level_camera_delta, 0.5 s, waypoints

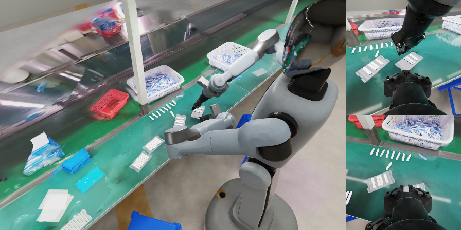R 127 973 1008, -38 89 24, 55 0 84, 17. L 168 1004 957, -32 64 70, 91 1 41, 0. Camera 1016, 0 72 70, 100 0 0

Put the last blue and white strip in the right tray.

R387505482501547500499 L500500500
